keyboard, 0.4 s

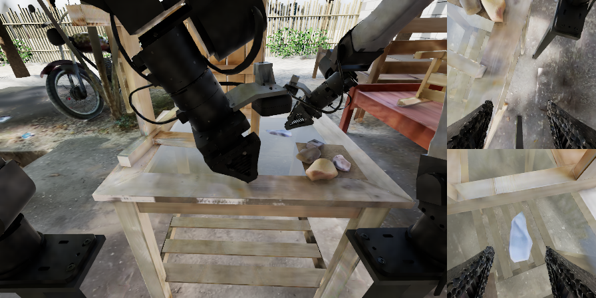R 206 255 575, -59 77 24, 39 1 92, 65. L 25 177 253, 46 88 12, 24 0 -97, 69. Camera 304, -1 52 85, 100 1 0

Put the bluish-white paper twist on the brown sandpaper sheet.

R> a14 f31 w1 x1
